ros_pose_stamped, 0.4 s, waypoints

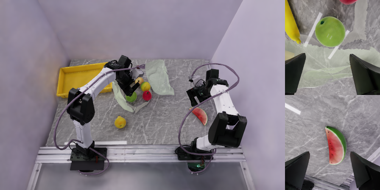R 287 -341 129, 33 16 -93, 52 -85 4, 78. L 366 91 138, 21 -35 -91, -85 -53 1, 85. Camera -177 8 952, 52 -1 -85, -1 -100 1
right_pose: {position: {x: 0.2867, y: -0.3412, z: 0.1287}, orientation: {x: -0.944, y: -0.269, z: -0.186, w: 0.034}}
right_gripper: {position: 0.0777}
left_pose: {position: {x: 0.3655, y: 0.0914, z: 0.1382}, orientation: {x: 0.857, y: -0.471, z: 0.182, w: 0.107}}
left_gripper: {position: 0.0854}

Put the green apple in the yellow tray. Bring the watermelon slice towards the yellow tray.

right_pose: {position: {x: 0.2208, y: -0.4032, z: 0.0894}, orientation: {x: -0.941, y: -0.280, z: -0.183, w: 0.049}}
right_gripper: {position: 0.0835}
left_pose: {position: {x: 0.3651, y: 0.0826, z: 0.1108}, orientation: {x: 0.862, y: -0.469, z: 0.170, w: 0.090}}
left_gripper: {position: 0.0858}
